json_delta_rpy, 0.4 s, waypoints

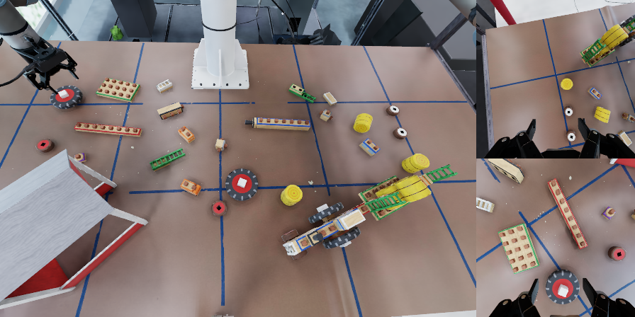R 215 -567 123, 0 -3 -100, 83 -56 1, 87. L 462 818 257, 11 1 -99, -21 -98 -3, 87. Camera 803 5 700, -42 7 -90, 6 100 5

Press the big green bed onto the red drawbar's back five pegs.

{"right": {"position": {"x": -86.1, "y": 111.1, "z": -39.1}, "rotation": {"roll": 1.5, "pitch": -0.1, "yaw": 18.2}}}
